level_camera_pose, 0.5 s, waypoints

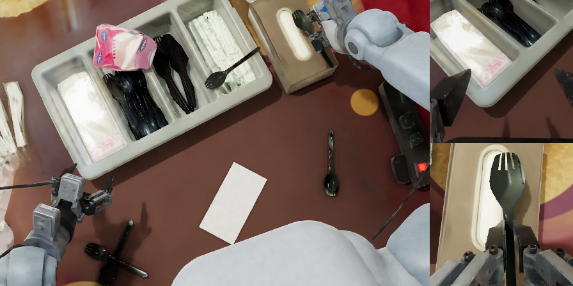R 232 1328 538, -22 91 36, 84 -1 54, 9. L -256 1252 204, 23 65 72, 96 -2 -28, 83. Camera 1449, 0 98 21, 100 0 0
R558832385478591536584499554009 L436813301523565572596498472083

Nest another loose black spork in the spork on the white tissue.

R545831350468590528566500575000 L436834274555583514526500403050
